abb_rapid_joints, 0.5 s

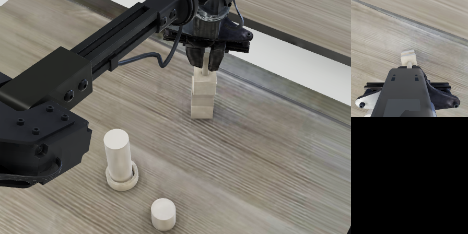R joints -2 26 -17 8 71 -25, 430 11 125, 17 10 -98, 37 -93 -3, 7. Camera 30 -197 592, 51 32 -80, 54 -84 0
MoveAbsJ [-1.6,25.6,-17.0,8.2,71.2,-25.1], vmax, fine, tool0;
g_MoveTo 7.3;

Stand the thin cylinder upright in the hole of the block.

MoveAbsJ [-0.3,28.8,-22.1,6.0,76.1,-23.5], vmax, fine, tool0;
g_MoveTo 0.0;
